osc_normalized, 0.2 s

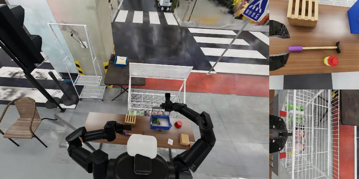R 621 -264 245, 54 0 -84, -1 -100 0, 9. L 351 137 148, 20 -26 -94, -98 0 -21, 34. Camera -51 58 1303, 64 0 -77, 4 -100 3

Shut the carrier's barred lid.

[-0.137, 0.001, 0.044, 0.003, -0.043, -0.003, 0.94, 0.000, 0.000, 0.000, 0.000, 0.000, 0.000, 0.23]
